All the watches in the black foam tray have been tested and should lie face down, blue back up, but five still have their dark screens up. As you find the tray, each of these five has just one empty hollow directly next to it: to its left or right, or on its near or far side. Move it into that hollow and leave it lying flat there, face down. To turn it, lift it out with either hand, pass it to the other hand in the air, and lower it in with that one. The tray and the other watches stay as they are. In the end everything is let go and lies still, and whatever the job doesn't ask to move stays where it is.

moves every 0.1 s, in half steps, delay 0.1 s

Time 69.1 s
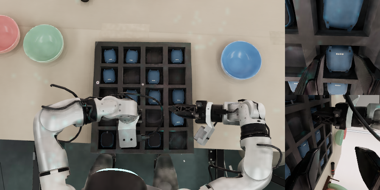C577 R523709287407535510465406502048e566676247 L494736284501600500400501501040e450674276

R517502497499500484500 L500472500
R524502496499500479500 L500456500
R534506494497500472500 L514438492
R538510493496500467500 L525430480
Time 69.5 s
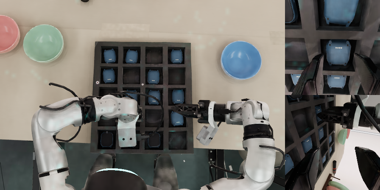C577 R526708286411545511455411501048e567673247 L494730284500600501400500502042e450671276

R528512494496500476500 L521448482
R523512494494502483500 L537474469
R520512497497502486500 L550492459
R520508497497502486500e497480500 L558494456
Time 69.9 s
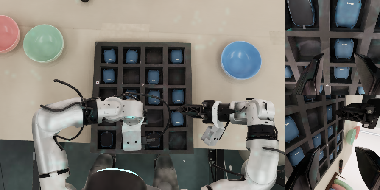C577 R530708286417554511446416503048e567671246 L500725279500600500400500503042e454668276

R517508497499500487500e497480500 L542494469
R511512494496500490500 L534504477499496499506
R507514493494500494500 L528510480499498499506
R506508497 L525514483e527498499
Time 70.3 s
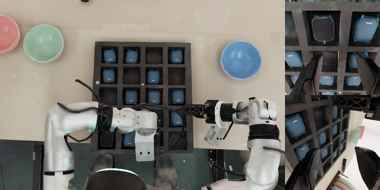C577 R532708286420558511441419503048e566668246 L506725274499600500400499503046e460668276

R504504499 L518514490e521498499
R503504497 L513512493
R503506497 L511508494
R506506497 L513508496
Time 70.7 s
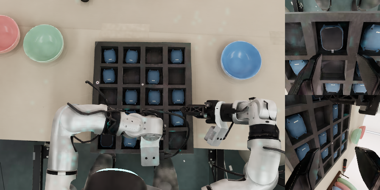C577 R532709286420559511441419503048e566668246 L509728271500600500400500503047e464668276

R506506497499500496500 L511508494
R503506497e496488501 L513510493
R501502499e496486501 L508508497
L506504500
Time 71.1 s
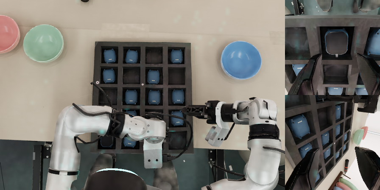C577 R533709286421561511439421503048e566667246 L511729270500600500400500503047e466669276

R500504497
hold
R500496503
hold
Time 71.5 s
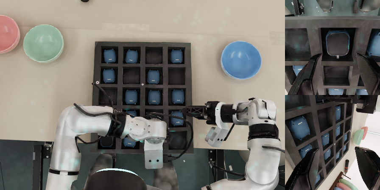C577 R533709285421560510440420504048e566667246 L511729270500600500400500503047e467669276

hold
hold
hold
L500506500501500499496
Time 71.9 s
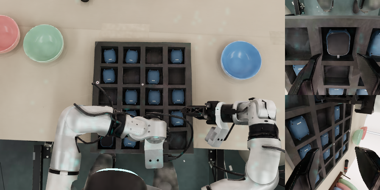C577 R533709285421560510440420504048e566666246 L512729270500600500400500502047e467670276

L501512501
L500512500
L500512500
L500512503
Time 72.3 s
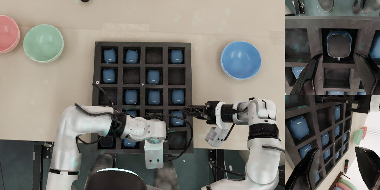C577 R533709285421560510440420504048e566666246 L512731270501600500400501502044e467671276

L500516503
L500512503
L499512501
L499512501
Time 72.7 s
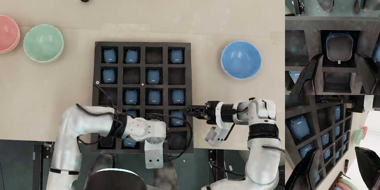C577 R533709285421560510440420504048e566666246 L512734270501600500400501501044e467672276

L499510501
L500506503
hold
hold
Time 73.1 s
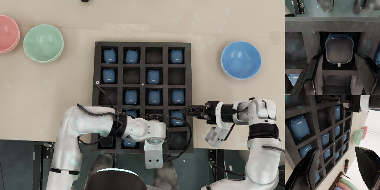C577 R533709285421560511440420504048e566666246 L512735270501600500400501502044e467672276

hold
L499500501501502501495
L500500500501502501495
L500504500
L500510500
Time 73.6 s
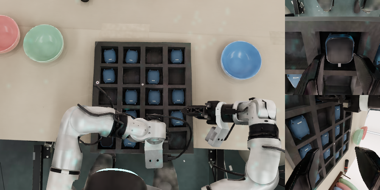C577 R533709285421560511440420504048e566666246 L512735270500600500400500502039e468673276

L499510501
L500500500
L500500500
hold
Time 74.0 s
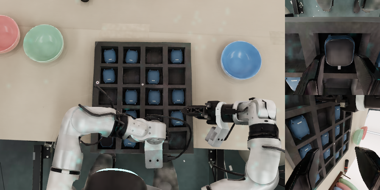C577 R533709285421560511440420504048e566666246 L512737270500600500400500502039e468673276

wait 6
L500500500500500500486
L500500500500500500486
L500500500500500500488
L500500500500500500489
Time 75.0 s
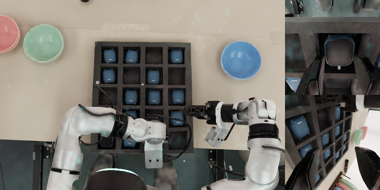C577 R533709285421560510440420504048e566666246 L512737270500600500400500502038e468673276

L500500500500500500489
L500494500
L500488500
L501472499
L501458499
L500440497
L499430496
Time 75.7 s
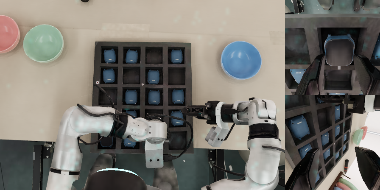C577 R533709285421560510440420504048e566666246 L512732271500600502400500503038e467670276

L496426501497500486490
L493430504494502472490
L490448507494502460490
L493464504494506455490
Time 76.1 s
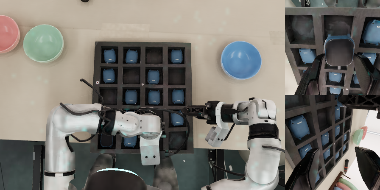C577 R533709285421560510440420504048e566666246 L510720273510599501400510501038e459665276

Re497490503 L490476507496506453490
Re497488503 L492478511500506452490
R497504497 L493480510500506452490
R496504496 L494480511500508452490
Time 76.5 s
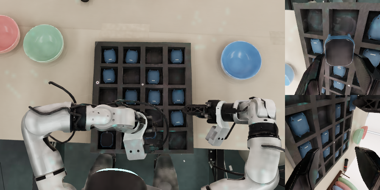C577 R533709286421561511439421504048e566665246 L507716276541591498409541500038e443668273

L494480511500508452490
L493480513500506452490
L491480514499504451490
L490480516499504451490e458534472
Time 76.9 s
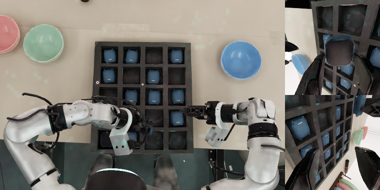C577 R533710285421560510440420504048e566665246 L506714278562578496422562502038e433672269

R489498500501498507500 L489480517500504452490
R479498499501498513500 L489478520501504451490
R456498499501498527500 L487476521501504451490
R441496497501498538500 L486478520500504452490
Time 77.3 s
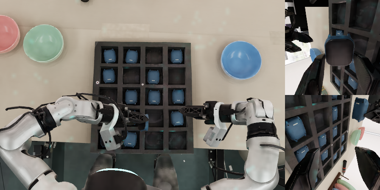C577 R530709285417555510445416503048e566666247 L503712281584554493446584502038e427679265

R428494498503498545500 L484480521500502452490
R426490500506500548500 L483480520500500452490
R452490503504500533500 L490484513500502469490
R458488503504500530500 L490484513500502472490
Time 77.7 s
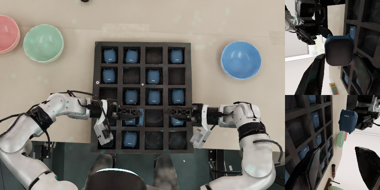C577 R519710284406534509466406503048e566670248 L501711284594533493467595501038e426683263

R459490501503500528500 L492484511499502470490
R456494499503500528500 L489486514499500470490
R472492500503500520500 L493488510500500480490
R477492503503500517500 L494490508500500483490
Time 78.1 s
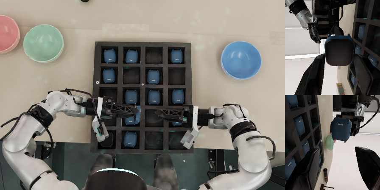C577 R511709284402517509483402501048e565674250 L499709286598516491484599501038e427687263

R479494501501500516500 L494490506500500483490
R477496500501500516500 L494490506499498484490
R482496499503502514500 L494490506499498484490
R483496500501500513500 L494490506499500484490
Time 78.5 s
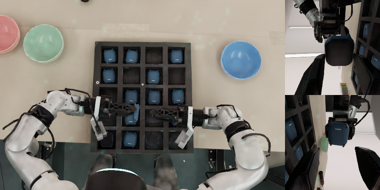C577 R508709284401509509491400500048e564677251 L498709287599508491492600501038e428689263

R483494500501500513500 L494492506499500487490
R483494500501500513500 L494492506499500487490
R489496500501502510500 L496492504499500490490
R493496499 L497492503499500493490
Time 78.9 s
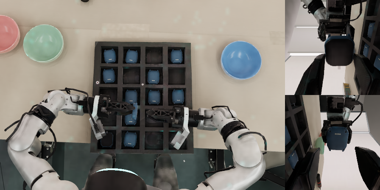C577 R505708284400503509497400500048e564678252 L498708288600503491498600501038e429690264

R497496500 L499492501
L500492500
L500492500
L501492501
L500494500
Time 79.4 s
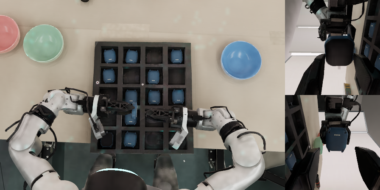C577 R504708284400501510499400499048e563679252 L498708288600501491499600500038e429691264

L500494500
L500496500
hold
hold
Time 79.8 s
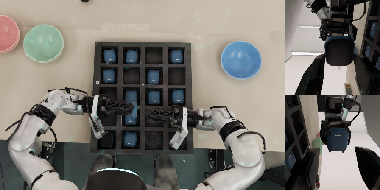C577 R504708284400501510499400499048e563679252 L498707288600500491500600500038e429691264

hold
R487498499497500500500
R477496497494500500500
R477498497
R480498500
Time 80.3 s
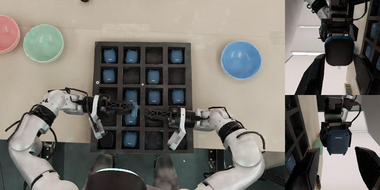C577 R502708284400501510499400502048e563679252 L498707288600500491500600500038e429691264

R480498503
R480498503
R483496503
R483496503
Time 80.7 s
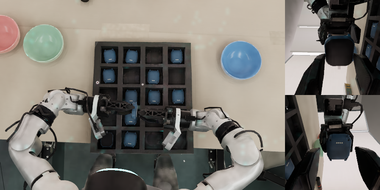C577 R499708284400501510499400503048e563680253 L498707288600500491500600500038e429691264

R482496504
R486498503
R492498503
R496498501
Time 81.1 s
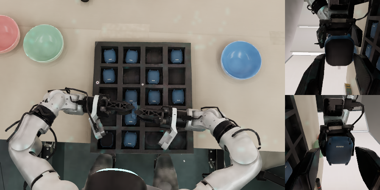C577 R497708284401501510499400503048e562680253 L498707288600500491500600500038e429691264

R497498500
R497496500
R499496501
hold
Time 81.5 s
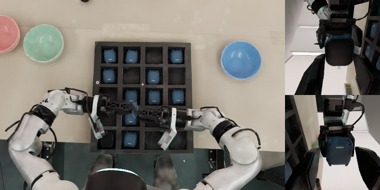C577 R497708284400501510499400502048e562680253 L498707288600500491500600500038e429691264

hold
hold
hold
R500500500500500500477
R500500500500500500477
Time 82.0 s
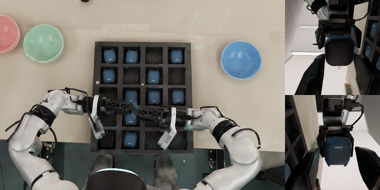C577 R496707284400501510499400502043e562680254 L498707288600500491500600500038e429691264

R500502500499500499488
R500502500499500499488
R500502500500500500488
hold
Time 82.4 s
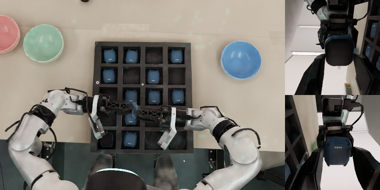C577 R496707284400501509499400502038e562680254 L497707288600500491500600500038e429691264

hold
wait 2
L500500500500500500514
L500500500500500500512
L500500500500500500508
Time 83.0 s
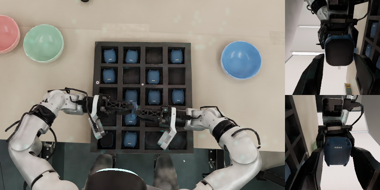C577 R496707284400501509500400502038e562680254 L497707288600500491500600500044e429691264

hold
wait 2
R507500499500500497490 L480500503
R514502497500500494490 L459500504
R523504492499498482490 L445504510
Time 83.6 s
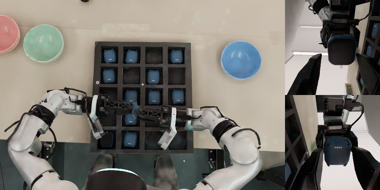C577 R498708284401502510498400502038e563679253 L495707288600498491501600500048e428690263

R524508487497496472490 L442506513
R527510482497496463490 L463506508
R525512477496496459490 L480506506
R528512477496498456490 L494504503
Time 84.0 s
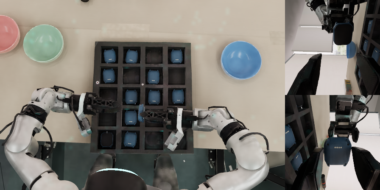C577 R503710282403524509476403501038e565673250 L488707289600499490501600499048e427689263

R527514476493496456490 L496502504
R527514476493496456490 L497502503
R527514476493496456490 L497502503
R528514475496498456490
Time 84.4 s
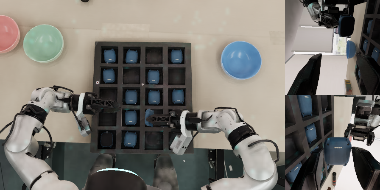C577 R509712279414551507449414502038e566667246 L488707289600499490501600500048e427689263

R528516475494498455490
R530516476494498455490
R530516476493498456490
R531518475493498456490
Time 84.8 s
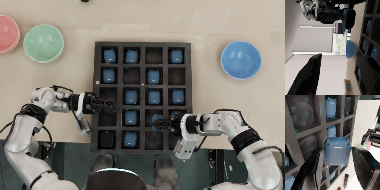C577 R514714277430571506429429502038e567663243 L488707290600500491501600500048e427688263

R531518475493498456490
R530518476494498455490
R531518477496498456490
R531520477496500456490e500502500
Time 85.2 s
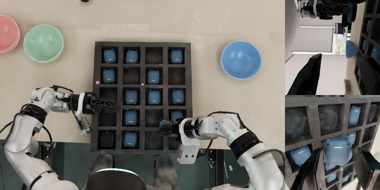C577 R520718272455589503411455501038e567661242 L488707290600500490500600500048e427688263

R531522477494500455490e500504503
R528520480497498455490
R527518484499498459490
R521514487499500470490
